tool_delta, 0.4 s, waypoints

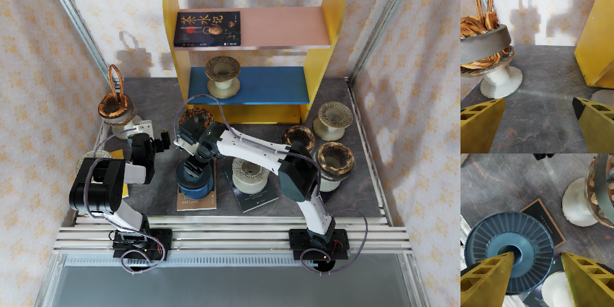R -121 827 424, -28 94 17, 51 0 86, 66. L -327 860 568, -14 38 91, 99 1 15, 93. Camera 949, -1 87 48, 100 1 0

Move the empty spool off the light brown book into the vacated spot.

R498500513499499501501 L500500500500500500500
